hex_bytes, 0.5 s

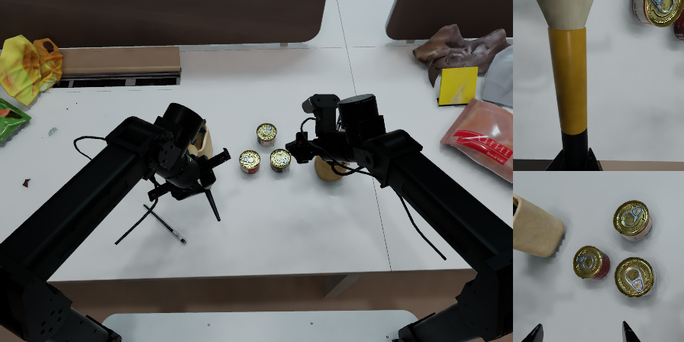R 86 682 404, -61 68 42, 79 49 36, 46. L -107 697 316, 28 95 12, 88 -30 36, 12. Camera 849, 0 89 45, 100 0 0

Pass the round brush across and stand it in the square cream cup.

8215BA9D8B746F39877648F8947826591779BF5FFF
